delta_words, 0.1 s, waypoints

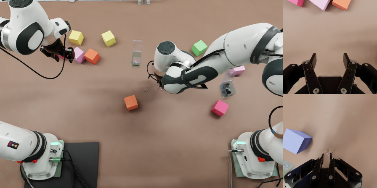R 94 1000 440, 1 100 0, 40 -1 -92, 26. L -376 795 473, 0 100 0, 99 0 -11, 63. Camera 1036, -1 94 35, 100 1 0

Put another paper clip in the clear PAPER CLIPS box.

R right 13 up 7 near 5 cw 3 close 1 L left 1 tipaway 0 close 1
